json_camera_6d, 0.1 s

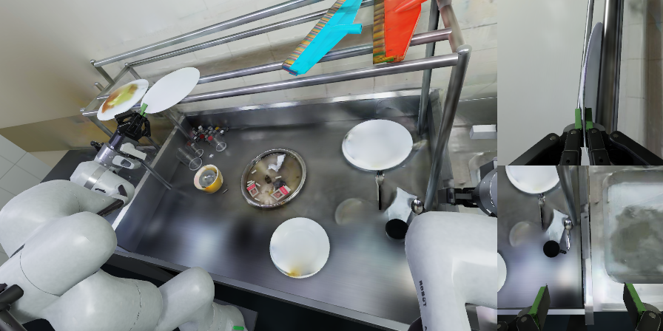R 451 66 495, 48 15 87, 88 -2 -48, 88. L -347 -193 861, 58 -81 -5, 56 36 75, 5. Camera 959, -39 -61 -69
{"right": {"position": [0.451, 0.066, 0.495], "rotation": [0.058, -0.988, 0.142, 0.877, -0.018, -0.481], "gripper": 0.088}, "left": {"position": [-0.347, -0.193, 0.861], "rotation": [0.591, 0.458, -0.664, 0.563, 0.356, 0.746], "gripper": 0.005}}

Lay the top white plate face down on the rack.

{"right": {"position": [0.451, 0.066, 0.495], "rotation": [0.058, -0.988, 0.142, 0.877, -0.018, -0.481], "gripper": 0.088}, "left": {"position": [-0.352, -0.182, 0.862], "rotation": [0.588, 0.456, -0.668, 0.562, 0.363, 0.743], "gripper": 0.022}}
